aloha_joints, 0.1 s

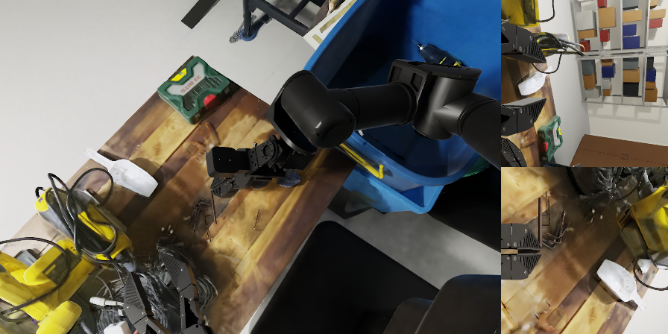R joints -32 -41 39 -119 -73 71 -23, 446 -64 61, 40 40 -82, 71 -71 0, 5. L joints 26 58 -2 -153 54 23 33, 412 133 245, 91 -34 -26, -35 -94 1, 52. Camera 282 27 764, 18 -25 -95, -82 -58 0
[0.448, 1.005, -0.026, -2.675, 0.935, 0.394, 0.568, 0.48, -0.560, -0.717, 0.684, -2.078, -1.278, 1.231, -0.395, 0.04]

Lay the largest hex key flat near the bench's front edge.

[0.448, 1.005, -0.026, -2.675, 0.935, 0.394, 0.568, 0.48, -0.560, -0.719, 0.683, -2.083, -1.275, 1.228, -0.394, 0.00]
